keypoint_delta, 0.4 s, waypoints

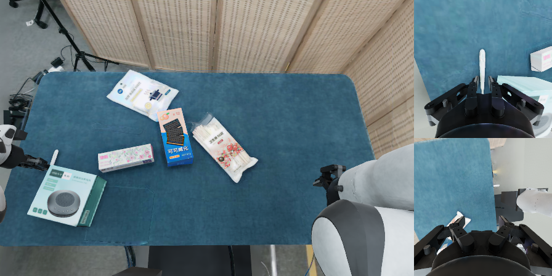R 271 557 66, -2 100 0, -12 0 -99, 85. L -579 838 227, 25 97 -1, 96 -25 -9, 27. Camera 876, 2 92 38, 100 -2 0

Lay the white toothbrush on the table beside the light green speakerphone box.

L489405499502499498493501499
